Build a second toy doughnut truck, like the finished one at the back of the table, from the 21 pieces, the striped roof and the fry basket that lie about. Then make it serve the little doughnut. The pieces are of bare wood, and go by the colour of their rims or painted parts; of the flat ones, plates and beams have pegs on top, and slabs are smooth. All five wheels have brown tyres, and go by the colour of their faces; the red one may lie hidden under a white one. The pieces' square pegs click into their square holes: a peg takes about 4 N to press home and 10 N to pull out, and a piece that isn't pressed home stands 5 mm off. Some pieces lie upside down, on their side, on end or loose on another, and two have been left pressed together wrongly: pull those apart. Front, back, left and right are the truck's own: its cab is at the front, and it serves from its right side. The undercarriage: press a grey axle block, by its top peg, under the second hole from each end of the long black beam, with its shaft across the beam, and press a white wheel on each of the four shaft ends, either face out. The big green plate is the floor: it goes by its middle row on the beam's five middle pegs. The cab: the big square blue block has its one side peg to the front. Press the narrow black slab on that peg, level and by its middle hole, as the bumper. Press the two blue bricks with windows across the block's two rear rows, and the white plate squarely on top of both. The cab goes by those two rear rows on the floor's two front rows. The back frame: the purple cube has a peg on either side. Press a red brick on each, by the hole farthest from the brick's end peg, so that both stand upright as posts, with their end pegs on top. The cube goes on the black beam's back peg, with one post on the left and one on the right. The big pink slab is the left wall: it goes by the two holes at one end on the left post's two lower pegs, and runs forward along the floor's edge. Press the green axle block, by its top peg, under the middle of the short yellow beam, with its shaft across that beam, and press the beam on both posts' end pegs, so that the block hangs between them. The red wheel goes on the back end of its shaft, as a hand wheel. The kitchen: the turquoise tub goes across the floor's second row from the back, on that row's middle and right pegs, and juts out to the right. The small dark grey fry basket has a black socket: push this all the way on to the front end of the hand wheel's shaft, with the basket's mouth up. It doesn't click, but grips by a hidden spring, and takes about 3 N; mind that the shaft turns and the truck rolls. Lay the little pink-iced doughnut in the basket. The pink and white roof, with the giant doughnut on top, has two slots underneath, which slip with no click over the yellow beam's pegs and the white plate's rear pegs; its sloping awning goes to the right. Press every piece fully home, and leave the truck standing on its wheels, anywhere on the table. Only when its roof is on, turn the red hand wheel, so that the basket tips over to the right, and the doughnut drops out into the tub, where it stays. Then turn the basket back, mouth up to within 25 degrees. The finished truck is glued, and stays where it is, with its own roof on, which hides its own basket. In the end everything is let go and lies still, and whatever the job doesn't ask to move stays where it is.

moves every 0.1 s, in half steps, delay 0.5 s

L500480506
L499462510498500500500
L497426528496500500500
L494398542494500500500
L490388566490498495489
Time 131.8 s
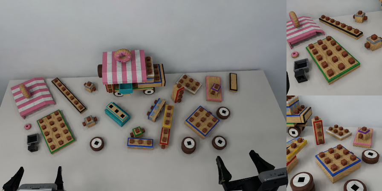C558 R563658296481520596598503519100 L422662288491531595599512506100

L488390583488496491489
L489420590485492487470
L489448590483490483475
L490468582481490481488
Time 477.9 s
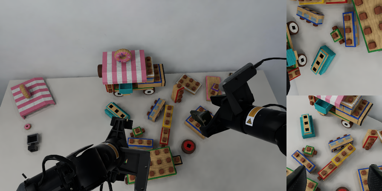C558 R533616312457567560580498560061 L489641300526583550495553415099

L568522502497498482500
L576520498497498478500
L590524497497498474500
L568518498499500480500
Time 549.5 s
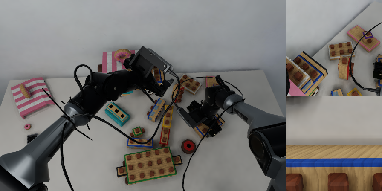C558 R555698338497600500444498583095 L508630353558553562571505430099

R500488500 L451484479498494504500
R498478498500496500490 L459486482498494502500
R490456495502498500490 L475494487
R480434495502500500490 L485502487
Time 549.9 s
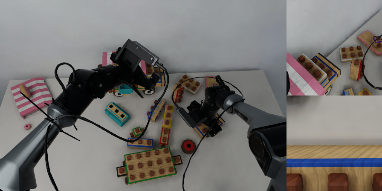C558 R555698338497600500444498583095 L498621353555549567575506434099

R460422490504506502490 L491506489
R445422485506512504490 L493508490
R439430481506514504490 L493506490
R435434475506516504490 L493506490
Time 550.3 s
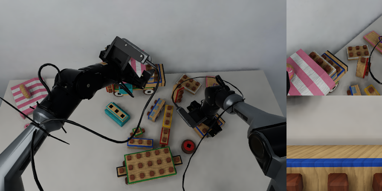C558 R555698337498600499444499583095 L493618352553549570577507436099

R435434471506516504490 L493506490
R438432469506516506490 L493506490
R438436461506516506490 L493506490
R440440455504516506490 L494504492
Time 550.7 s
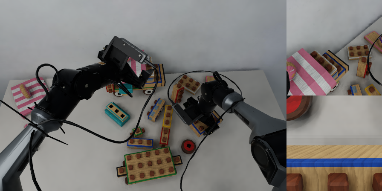C558 R545687335497600502448497585095 L493618352553549569577507437099

R441444451504518506490 L496502496
R445454441502518504490
R447462435500520504490
R450468429498520502490
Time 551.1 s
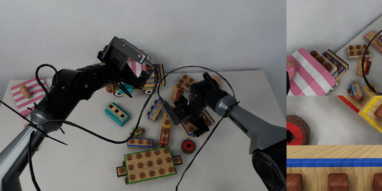C558 R536679330495600504454494589095 L493619351553550569577507436099

R458482422494520500490
R464490418494520500490
R472494420494518498490
R483494443496514498490
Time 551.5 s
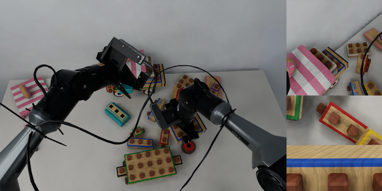C558 R525673321493600506462492592095 L492619351552550569577507436099

R489494451496512498490
R492494456498510500490
R494496458498510498490
R494496460498510498490
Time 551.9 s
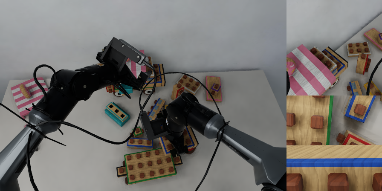C558 R518672309494600503472496596095 L492619351552551569577507436099

R497494474498508500490
R503500482
R505504488
R503508488
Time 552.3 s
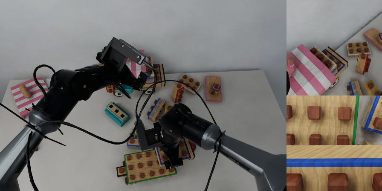C558 R515672300496600501477498597095 L492619350552551569577507436099

R499508490
R496508494
R496508498
R496504500
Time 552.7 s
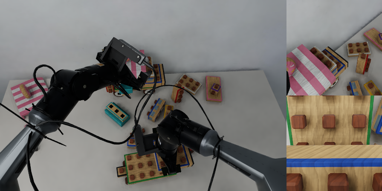C558 R515673297498600500480500598095 L492619350552551569577507436099

hold
hold
hold
hold
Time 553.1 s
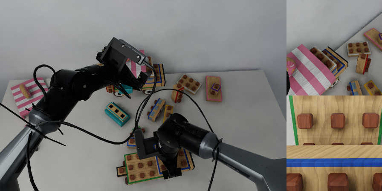C558 R515675296498600500480500598095 L492619350552551569577507436099

R498502500
R498504500500500500490
R496504500
R496504502
R496504502
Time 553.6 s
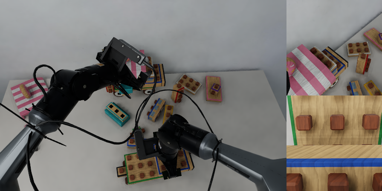C558 R515676296498600500480499598095 L492619350552551569577507436099

R496502502
hold
hold
hold
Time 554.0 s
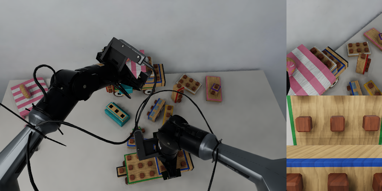C558 R515676296498600500480500598095 L492619350552551569577507436099

hold
hold
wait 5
R500500502
R500500504
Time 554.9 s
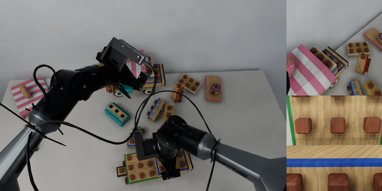C558 R514677296498600500480500598095 L492619350552551569577507436099

hold
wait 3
R504500500
R504500498
R504500498
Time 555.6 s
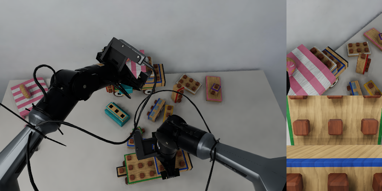C558 R514676297497600500480499598095 L492619350552551569577507436099

R504500498
R504500498
R504500498
R504500498
R504500498
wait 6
R502500502
R502498502
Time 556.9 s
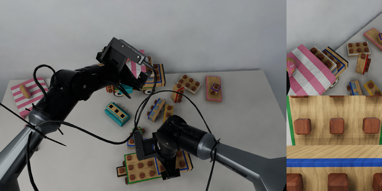C558 R514676296498600500480500598095 L492619350552551569577507436099

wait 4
R500502498
R500504498500498498490
R502504498
R502506498
R502508498498500496490
R500508498
R500510500
R500512498
R500512498498500496490
R500512500
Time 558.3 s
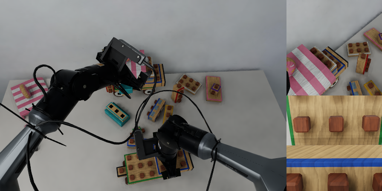C558 R515677296498600500480500598095 L492619350552551569577507436099

R500514498498500496490
R500514498498500496490
R500514498
R500514498
R500514498
R500514498
R500500500500500500490
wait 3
R500496498
R498490498
R498490498
R498490500
R496492500
R496494500
R496494500
R496492500
R496492500
